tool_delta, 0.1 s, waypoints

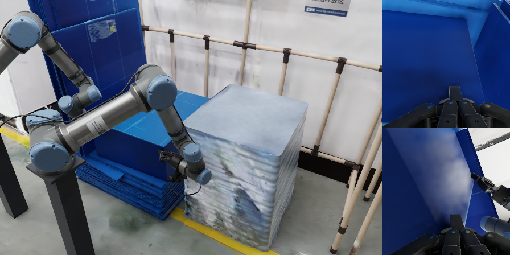R -144 967 1288, -71 8 70, -68 -36 -64, 0. L -528 964 1503, 19 81 55, -94 -1 34, 0. Camera 1463, 1 54 84, 100 -1 0

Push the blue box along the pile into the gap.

R497497500501500500501 L495498500500499499500
